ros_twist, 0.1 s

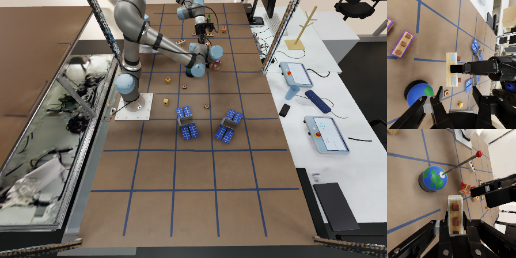R 535 -69 172, -11 71 -70, 21 70 68, 32. L 496 -38 220, 8 -70 -71, 10 -70 71, 67. Camera 434 -1131 991, -1 49 -87, 100 -1 -1

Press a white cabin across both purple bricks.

right_twist: {linear: {x: 0.000, y: 0.000, z: 0.000}, angular: {x: 0.00, y: 0.00, z: 0.00}}
right_gripper: {position: 0.000}
left_twist: {linear: {x: 0.000, y: 0.000, z: 0.000}, angular: {x: 0.00, y: 0.00, z: 0.00}}
left_gripper: {position: 0.067}
